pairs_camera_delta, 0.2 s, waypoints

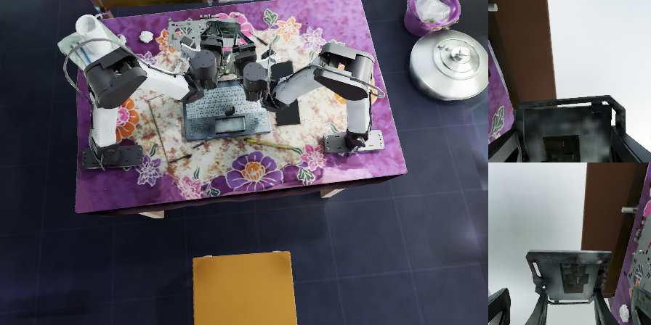R -15 -374 935, -26 -93 26, 3 27 96, 83. L -91 -417 951, 10 -96 27, 2 -27 -96, 59. Camera 987, 0 -26 -96

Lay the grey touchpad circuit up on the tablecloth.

R: position x=+1 y=-2 z=+1 rotation rx=+0.0 ry=+0.1 rz=+0.2 grip=+1 | L: position x=+1 y=+0 z=+1 rotation rx=-0.1 ry=-0.3 rz=+0.3 grip=-11
